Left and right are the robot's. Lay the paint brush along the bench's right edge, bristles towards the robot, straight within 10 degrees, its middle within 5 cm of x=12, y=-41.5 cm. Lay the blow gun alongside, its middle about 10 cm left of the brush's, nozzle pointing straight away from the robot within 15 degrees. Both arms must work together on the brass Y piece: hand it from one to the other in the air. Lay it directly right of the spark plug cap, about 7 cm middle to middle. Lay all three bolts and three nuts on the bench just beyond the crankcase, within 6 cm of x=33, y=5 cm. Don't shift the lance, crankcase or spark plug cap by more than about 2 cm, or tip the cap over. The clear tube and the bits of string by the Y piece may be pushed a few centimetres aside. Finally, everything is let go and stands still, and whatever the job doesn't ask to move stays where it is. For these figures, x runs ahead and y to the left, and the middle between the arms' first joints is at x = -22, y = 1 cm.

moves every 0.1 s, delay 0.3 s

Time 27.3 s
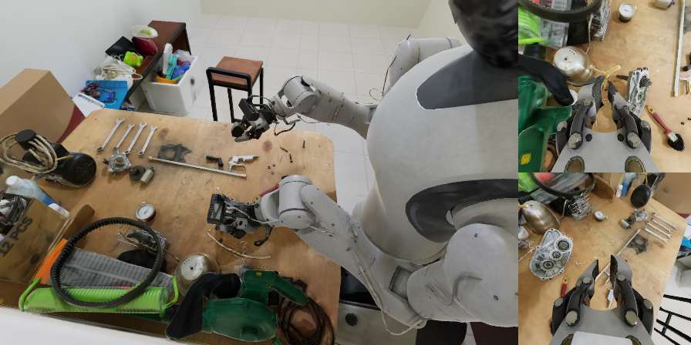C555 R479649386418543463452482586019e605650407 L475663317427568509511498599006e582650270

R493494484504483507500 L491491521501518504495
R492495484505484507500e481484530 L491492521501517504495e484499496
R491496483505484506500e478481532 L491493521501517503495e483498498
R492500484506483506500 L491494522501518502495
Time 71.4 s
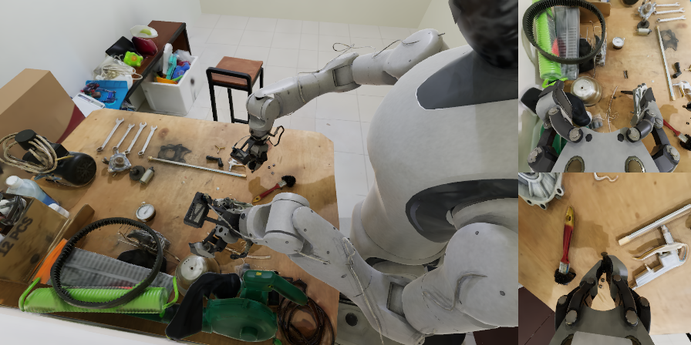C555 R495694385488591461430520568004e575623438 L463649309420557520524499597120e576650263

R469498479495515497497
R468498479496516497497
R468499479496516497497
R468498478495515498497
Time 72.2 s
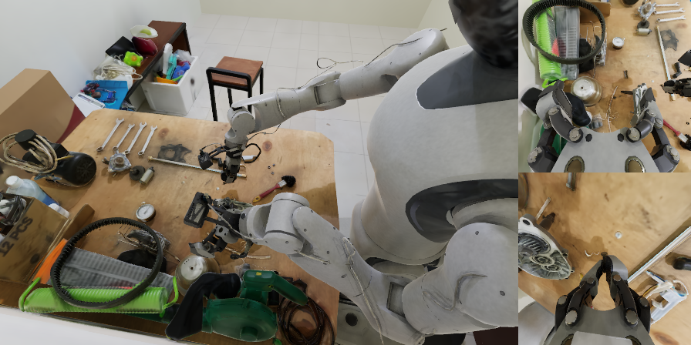C555 R470694371477588458471535589004e559629421 L463649309420557520524499597120e576650263

R469499477495515497497
R472501476496513498497
R474503474497511498497
R485502482498506499497
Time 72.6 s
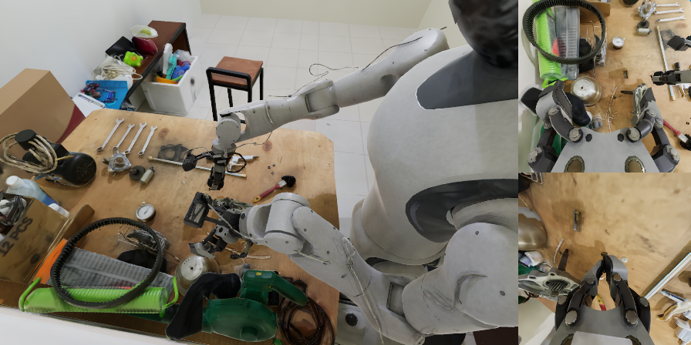C555 R457694363471586459494541591004e551629410 L463649309420557520524499597120e576650263

R491503483499503500497
R492507484
R493507482499501499497
R494505486
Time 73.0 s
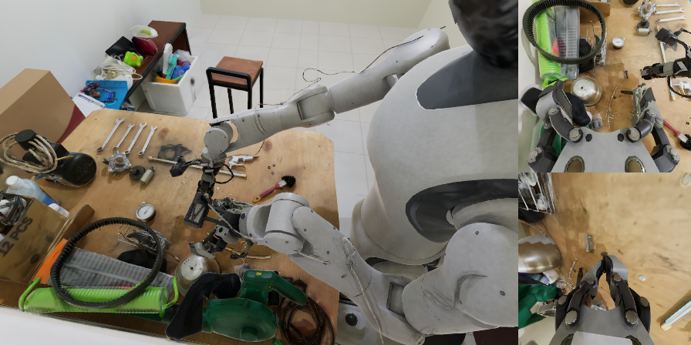C555 R449695355467586460507545589004e545627399 L463649309420557520524499597120e576650263

R496505489
R498505491
R498505493
R498505494
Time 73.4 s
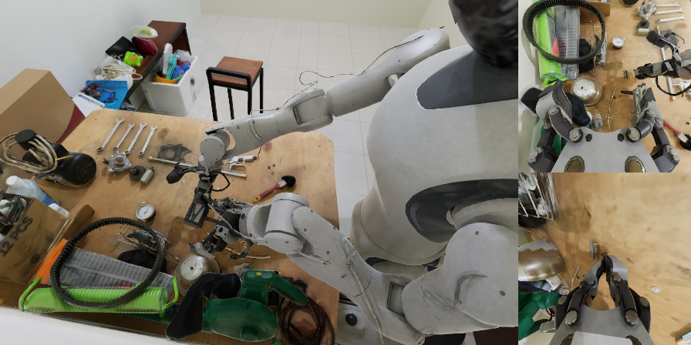C555 R446698350467585460509545589004e542625393 L463649309420557520524499597120e576650263

R498505494
R499505494
R499505494
R499503496500500500514
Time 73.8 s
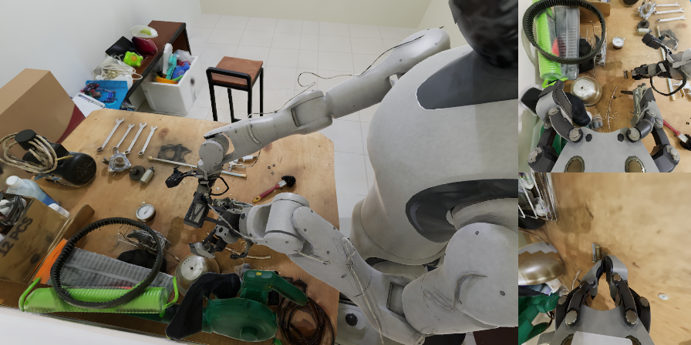C555 R446701347467585460509545589004e540624389 L463649309420557520524499597120e576650263

R499500498500500500511
R499499500500500500507
hold
hold
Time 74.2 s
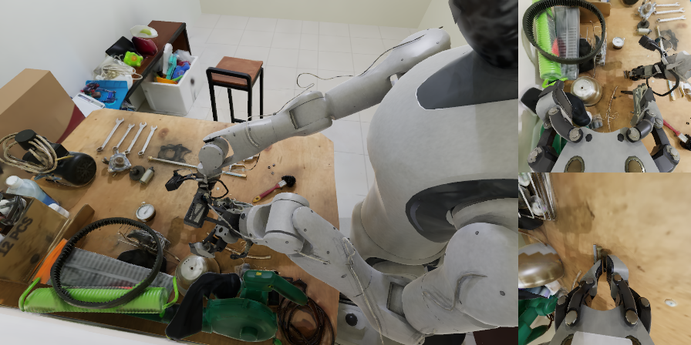C555 R445702346467585460509545589010e539623386 L463649309420557520524499597120e576650263

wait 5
R503492509
R505483518
R509484528
R513488531501500500500
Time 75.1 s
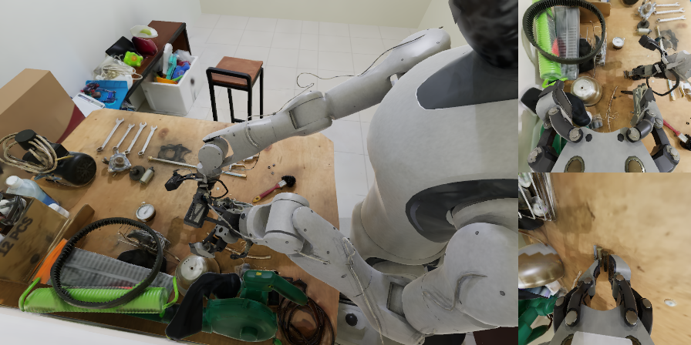C555 R445701346468585459509545589014e540623388 L463649309420557520524499597120e576650263

R519493530503500500511
R523496527504500500511
R528499524505499500507
R531502522506498499500
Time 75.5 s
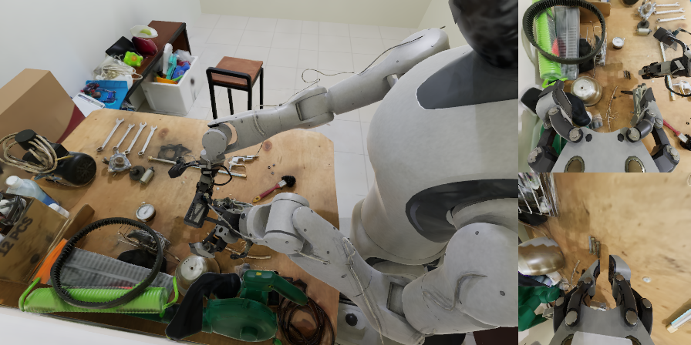C555 R448695354468586460508545589014e544627398 L463649309420557520524499597120e576650263

R532503521506498499500
R532503521506498499500
R532503520506498499500
R532502520506499499500
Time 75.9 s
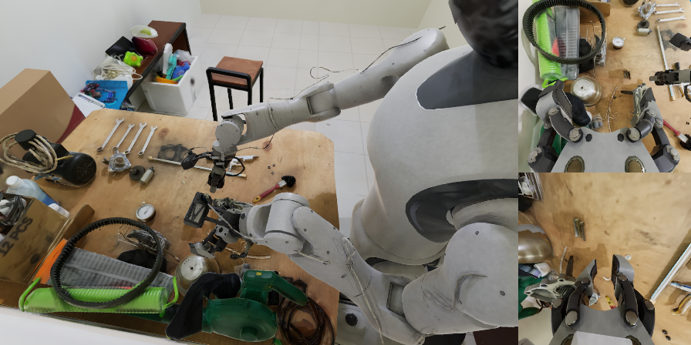C555 R460693364468588466507538592025e554632411 L463649309420557520524499597120e576650263

R532502520506499499500
R532502520506498499500
R532503520506498499500
R532502520506499499500e524499518
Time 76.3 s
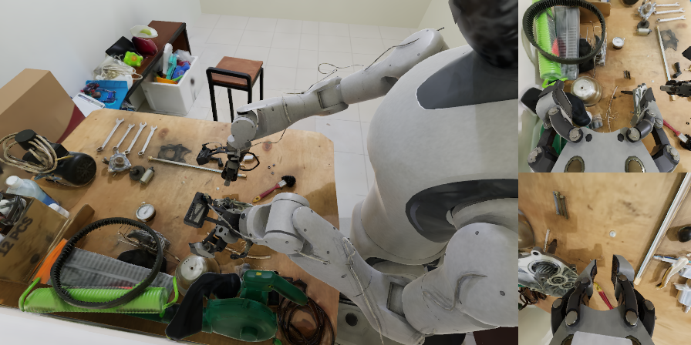C555 R472693371470591472505531595025e563633421 L463649309420557520524499597120e576650263

R532502520506499499500
R532502519505499499500
R532502520506498499500
R532501520506498499500
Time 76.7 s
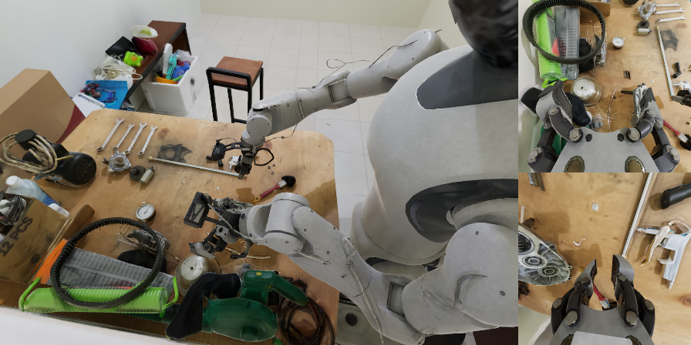C555 R484693379471593479503523597025e572632429 L463649309420557520524499597120e576650263

R532501520506499498500
R533502520506499498500
R532501520506498499500
R531501519506499499500
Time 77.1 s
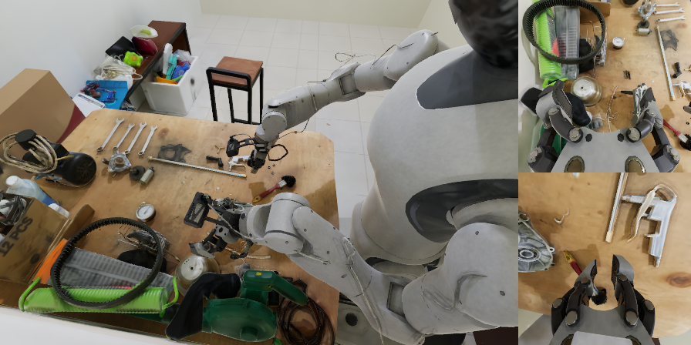C555 R496693386472595486501515599025e581629436 L463649309420557520524499597120e576650263

R519501513504500499500
R517501511503499500500
R518500511504499500500
R519501511504499499500
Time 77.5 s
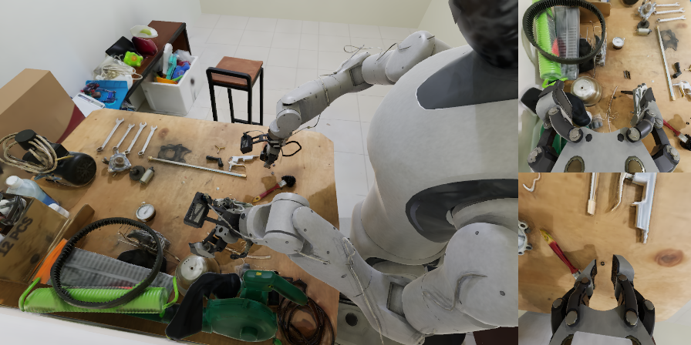C555 R508693393474596492500508600025e589624442 L463649309420557520524499597120e576650263

R514501508
R512501507502500499500
R510501507
R509501506502500500500
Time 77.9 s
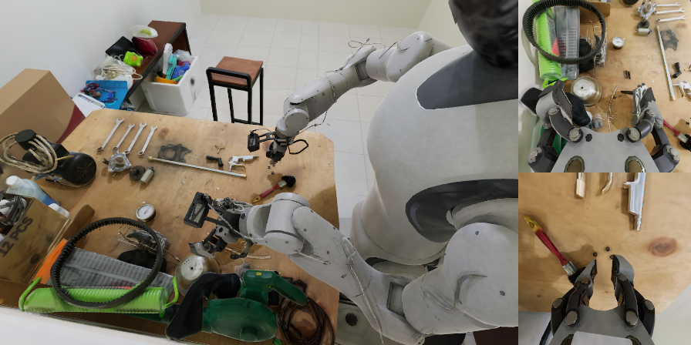C555 R514692396474596496498504600025e593620445 L463649309420557520524499597120e576650263

R508501505
R508500504501499499500
R508500505
R507500505502500500500e507500500
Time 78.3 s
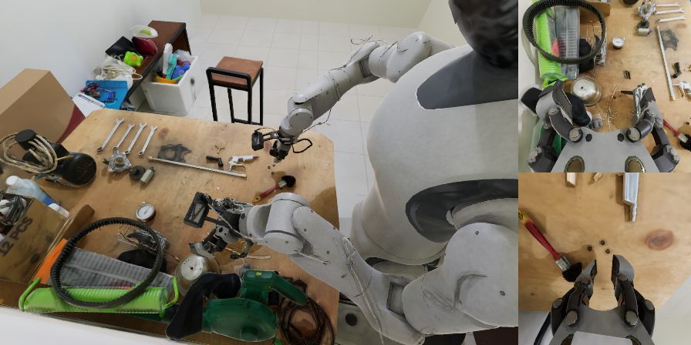C555 R517693399474596498498502600025e595618446 L463649309420557520524499597120e576650263

R505501503e505502499
R504502499
R502501499
hold
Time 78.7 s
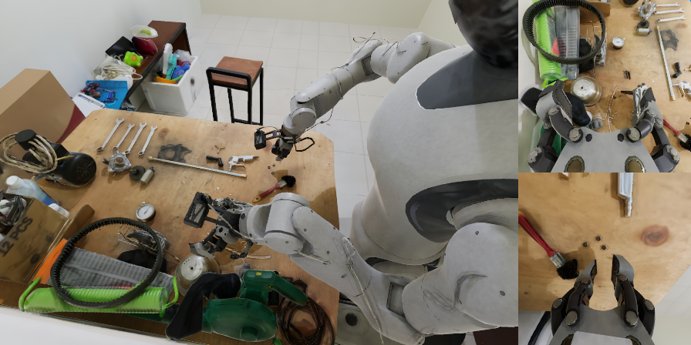C555 R519692401474597500498499600025e597617447 L463649309420557520524499597120e576650263

hold
hold
hold
hold
R496509499
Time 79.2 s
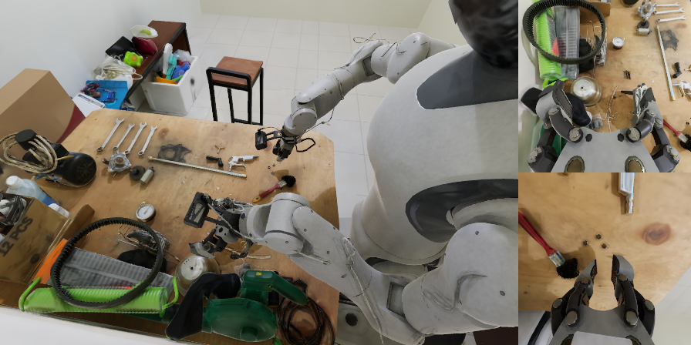C555 R520693400474597500498499600025e598618447 L463649309420557520524499597120e576650263

R492518499
R491521499
R491520499
R494515499
R496511500
R497505500500500500475
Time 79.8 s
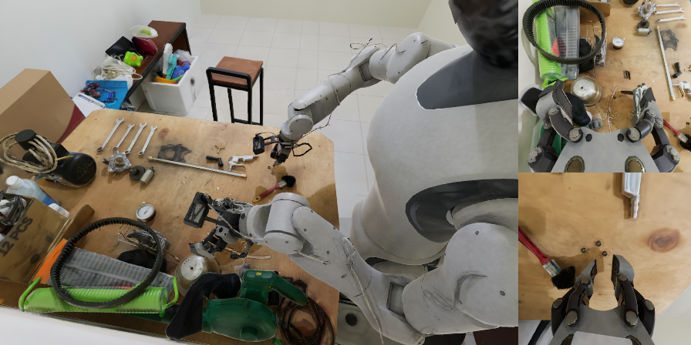C555 R517699400474597500498499600025e596621445 L463649309420557520524499597120e576650263

R499502500500500500475
R499500500500500500488
R499500501500500500491
R499500501500500500491
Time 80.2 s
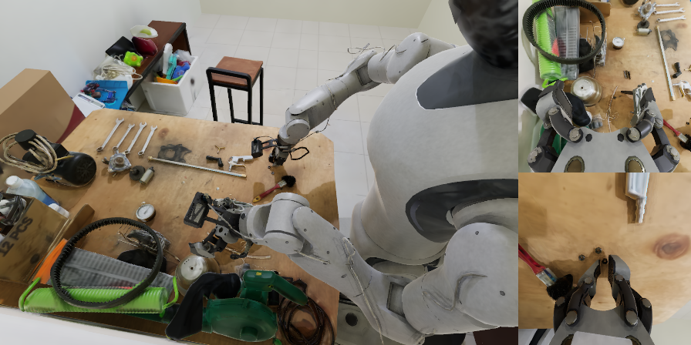C555 R516703400475597500498500600011e595624443 L463649309420557520524499597120e576650263

R499500501500499500491
R499491501
R500482501
R498476501
R498476501
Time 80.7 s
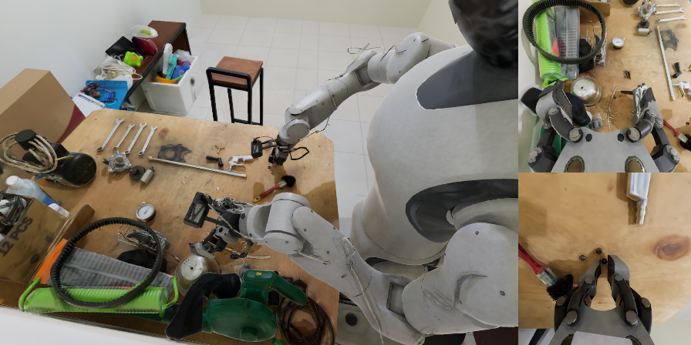C555 R516703400475597499497500600010e595623443 L463649309420557520524499597120e576650263

R498485501e502498501
R499495501e502502499
hold
hold
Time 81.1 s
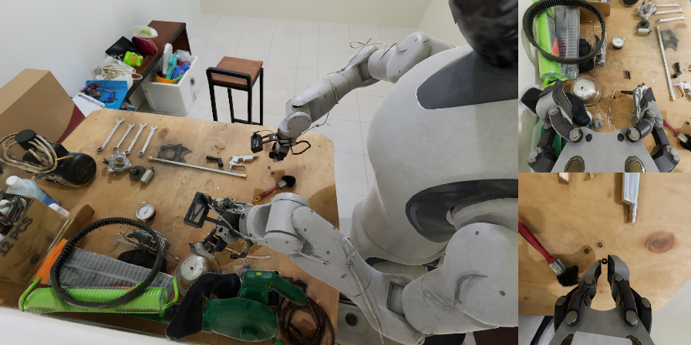C555 R516695400475597500497500600010e595621445 L463649309420557520524499597120e576650263

hold
hold
hold
hold
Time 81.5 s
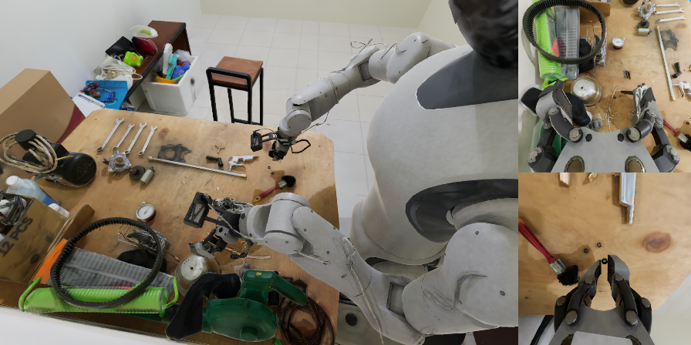C555 R516694400475597500497500600010e595621444 L463649309420557520524499597120e576650263

R490499493497501499491
R481499487494502499491
R473498482491502500491
R472499480491502500491
R470498481491502500491
R470498480491502499491
R470498480491502499491
